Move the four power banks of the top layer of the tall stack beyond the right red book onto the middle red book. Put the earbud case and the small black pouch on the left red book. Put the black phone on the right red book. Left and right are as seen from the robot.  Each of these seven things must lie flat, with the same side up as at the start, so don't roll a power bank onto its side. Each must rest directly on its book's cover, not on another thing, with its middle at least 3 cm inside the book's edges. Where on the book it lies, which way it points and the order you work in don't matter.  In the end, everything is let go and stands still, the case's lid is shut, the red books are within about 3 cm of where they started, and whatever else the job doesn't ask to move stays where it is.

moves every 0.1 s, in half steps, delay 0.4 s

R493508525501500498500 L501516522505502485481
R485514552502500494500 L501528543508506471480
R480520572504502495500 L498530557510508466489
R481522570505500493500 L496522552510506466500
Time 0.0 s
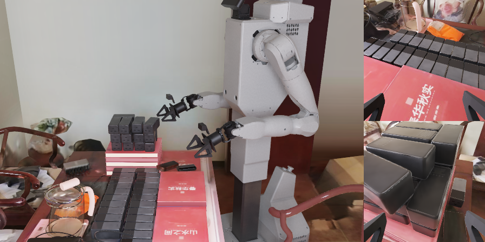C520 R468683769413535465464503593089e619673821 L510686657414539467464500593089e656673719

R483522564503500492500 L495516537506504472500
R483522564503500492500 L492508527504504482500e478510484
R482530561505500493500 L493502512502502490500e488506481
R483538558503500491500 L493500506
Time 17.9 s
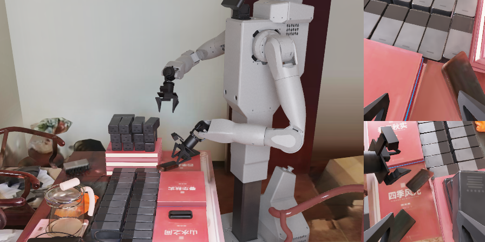C520 R479665740492581441402503518071e515625875 L491717701434572480472500596078e629677676

R400498523527512501500e405350469 L501508526500498500500e507506551
R401502526525512503500e415360471 L499506519e508506560
R405504527522512504500e424372474 L502506524
R409506526520510503500e434384476 L504508536
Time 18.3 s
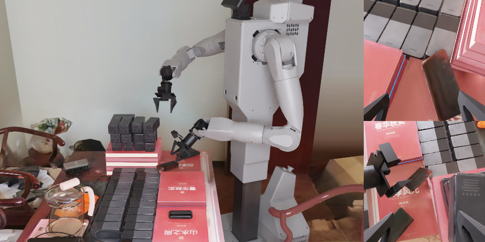C520 R477665738493583445402504518071e508618873 L490718710433571479470499595078e630680689

R415508524518510504500e444400478 L501506520501498498500e506502543
R422508522516508504500e452414480 L500504513e507502551
R431504520511508504500e463430484 L502506513e503500522
R441502515509506505500e471446485 L502506524
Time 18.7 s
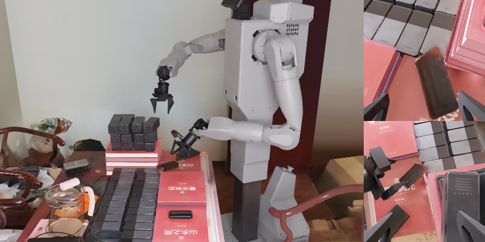C520 R473667739494586450402504519071e502610871 L489718713433571478469499595078e631681696

R455496507505504504500e481464489 L500504511
R470490502 L499502491e502500507
R485488495 L499500491e502500507
R497498497
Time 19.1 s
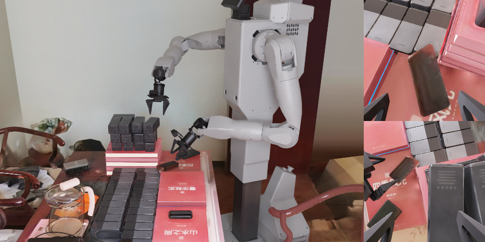C520 R466669742492589456402502522071e498602869 L489719717434572478468499595078e631681702

L503502503
L502502505
hold
hold
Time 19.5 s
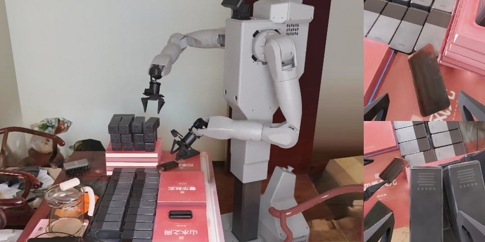C520 R460667742489590457403499523071e495598868 L489719715434571477467500594078e631681702

hold
hold
hold
hold
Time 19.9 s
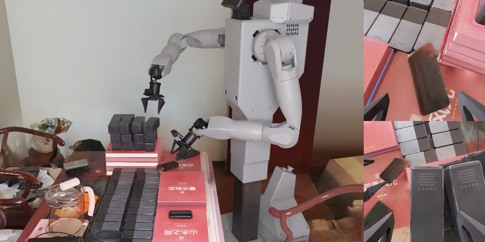C520 R460667742489590457403499523071e495598868 L489719715434571477467500595078e631681702

R502524507 L485520495
R502548511 L470538489500498500500
R502562513 L463546484e467504520
R503560510 L459536485e468504524
R500544500 L467528490
R499538497e505528493 L474526497
R498528499e506526496 L482514496
R503526503 L487506495
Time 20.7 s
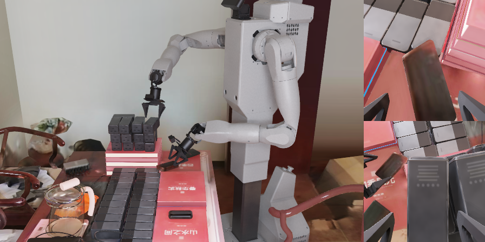C520 R461676744489590457403499524071e496601868 L485727714435572477467500594078e627681703

R505518504501502498460 L492498499501498503460e497500514
R498504499500502500460 L494498500501498503460e499500515
R500498500500500500460 L496496501501500503460
R501498498500500500460 L500500500500500500460
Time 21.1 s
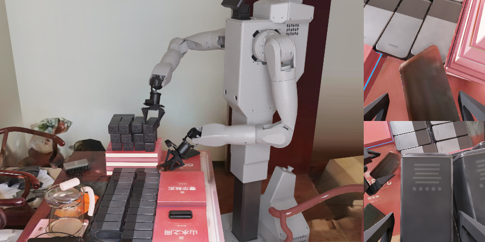C520 R460682743488589456403499524071e497605867 L482732712435572477466500594078e624682705

R501498498500500500460 L501500498500500500460
R500500500500500500460 L501500498500500500460
R500482500 L510492497
R500482500e501496503 L509492499e508500490
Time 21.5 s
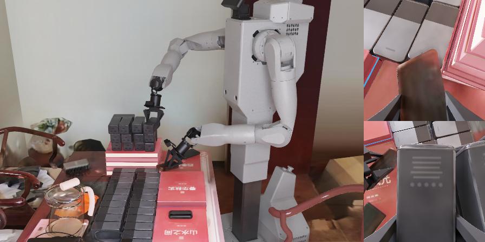C520 R460684744488590457403499524055e497605867 L480731713434571477466499594046e623682707

R500468500 L515488501
R501452496 L518478496
R496432494 L520462497
R486442493496500505490e497476508 L513474500e514498492
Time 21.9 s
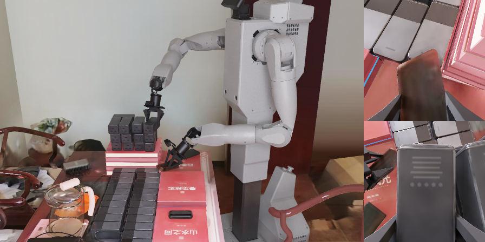C520 R461684744489590458403499524055e497605867 L481731713434572477466499594046e623682707

R481464493496500505490 L506484500
R489484496 L504484495
R494490498 L503482497
R493488495 L503480499
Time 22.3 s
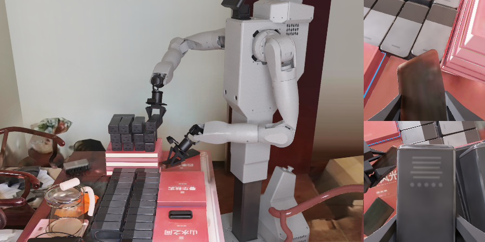C520 R463679744491591459403502524055e497604868 L484727714434572477466499594046e626681706

R491486495 L503482499
R493486495e497492501 L504490499e502500494
R495490496 L503488499
R496494499 L501490496
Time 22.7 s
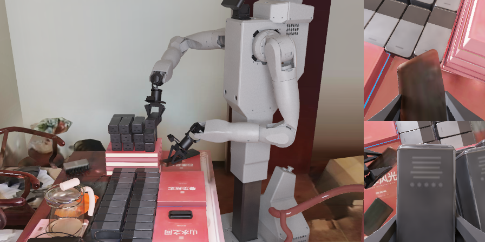C520 R463677744491591459403501524055e497603868 L485724713434571477466499594046e627681705

L501492498
L500496500e501500509
Le501500509
hold
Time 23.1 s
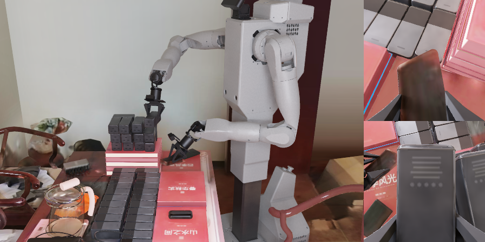C520 R462676744490590458403500524055e496602868 L485722713434572477466499594046e628681705

L498496499
L498496499
hold
hold
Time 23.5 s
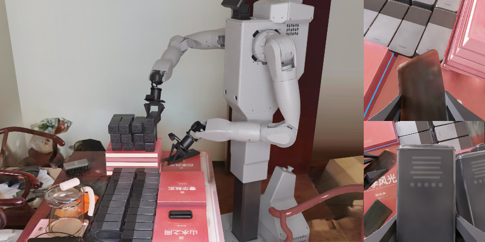C520 R462676744490590458403501524055e496602868 L486723713434572477466500594045e629681705

hold
hold
hold
hold
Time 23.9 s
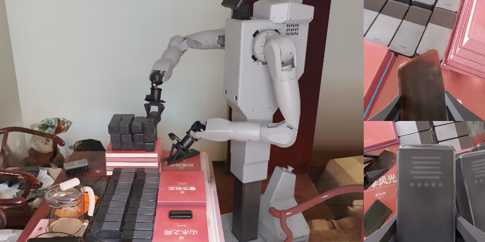C520 R462676744490590458403501524055e496602868 L486722713434572477466500594045e629681705

hold
R511500474 L501490475500504500490
R522502451500496500490 L504482448500510500490
R532504435500494500490 L505476427497512501490
R543504424499492497490 L509480412496510501490
R541506430501494498490 L509482418498510499490
R535506434 L508484426498512499490
R535506434501494498490 L507488424498512499490
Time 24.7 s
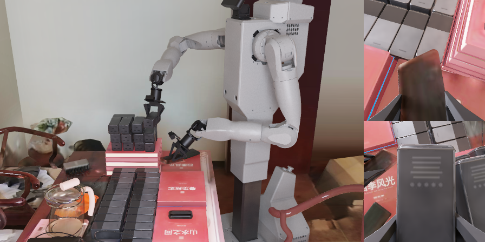C520 R462676740489590458403499524055e495603865 L486720709433572482471497596045e630681701

R535506434500494500490e470506442 L506494419498512499490
R535506434500494500490e471502440 L507496417496512501490e509472395
R532500431500494500490 L509498418496512501490e508466390
R525496426 L508498414497512501490
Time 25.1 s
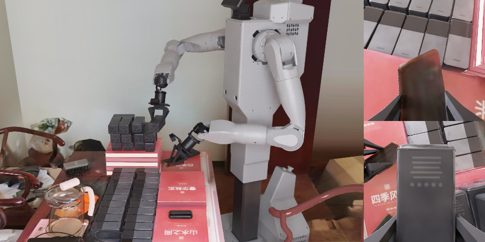C520 R469676727491590457402500521055e490607856 L487716694432572486478498598045e632679686

R528504429500494500490 L507500411496512499490
R537516435501494498490e479506435 L506500413496510499490
R538522437501494498490e480504433 L507502417498510499490
R533516433500494500490 L508502414498510499490e506452413
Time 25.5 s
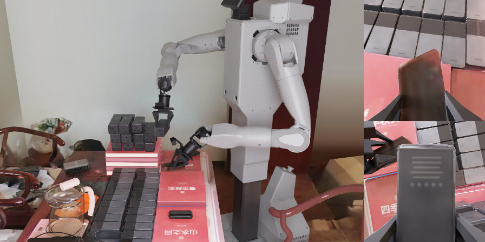C520 R475677715492590457402501518055e485609845 L489716681431572492487498599045e634674669

R526508429 L508502414498510499490e504448414
R529516432499494502490 L506498407496510501490
R536526437501494498490 L507500411496510501490
R538530437501494498490 L508502414498510499490
